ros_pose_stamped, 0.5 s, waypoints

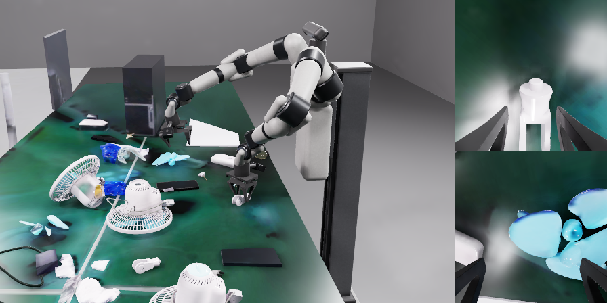R 478 -277 104, -22 -6 -97, 94 -28 -19, 86. L 257 95 20, -2 -1 -100, -66 75 1, 45. Camera 477 1802 824, -9 -93 -34, -100 10 0
right_pose: {position: {x: 0.4781, y: -0.2770, z: 0.1036}, orientation: {x: -0.792, y: -0.599, z: 0.105, w: 0.043}}
right_gripper: {position: 0.0860}
left_pose: {position: {x: 0.2574, y: 0.0953, z: 0.0202}, orientation: {x: 0.351, y: -0.936, z: -0.001, w: 0.011}}
left_gripper: {position: 0.0446}

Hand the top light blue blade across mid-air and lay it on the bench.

right_pose: {position: {x: 0.4789, y: -0.2690, z: 0.0886}, orientation: {x: -0.778, y: -0.618, z: 0.105, w: 0.035}}
right_gripper: {position: 0.0863}
left_pose: {position: {x: 0.2626, y: 0.0955, z: 0.0207}, orientation: {x: 0.344, y: -0.939, z: 0.003, w: -0.001}}
left_gripper: {position: 0.0457}
